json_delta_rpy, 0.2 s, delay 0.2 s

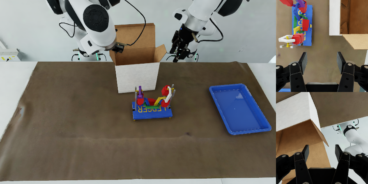R 419 -154 353, -58 -2 -81, -19 -97 16, 60. L 450 151 339, 1 -25 -97, -99 -11 2, 60. Camera 1041 -46 876, -58 3 -82, 2 100 2

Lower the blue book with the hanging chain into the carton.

{"right": {"position": {"x": 7.9, "y": 5.3, "z": -1.4}, "rotation": {"roll": -0.8, "pitch": -1.5, "yaw": -2.9}, "grip": 0.68}, "left": {"position": {"x": 17.3, "y": 6.1, "z": -4.2}, "rotation": {"roll": 0.1, "pitch": -0.1, "yaw": -0.1}, "grip": 0.69}}
